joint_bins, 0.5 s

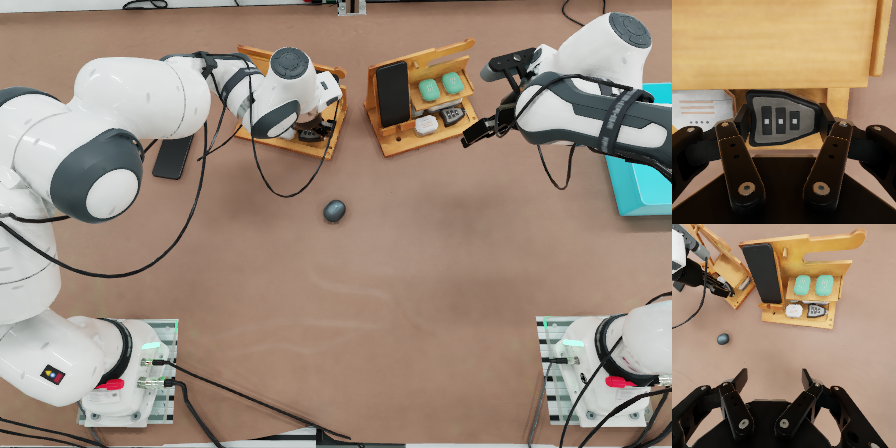R joints 3 -13 25 -145 31 142 -20, 416 -258 217, 8 32 -95, 41 -87 -26, 88. L joints -29 37 -9 -106 18 150 -34, 540 113 41, 15 -4 -99, -29 -96 -1, 61. Camera -48 26 1045, 32 2 -95, -1 -100 -3

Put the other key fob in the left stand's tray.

128 128 128 128 128 128 128 255 129 139 128 137 128 128 131 62
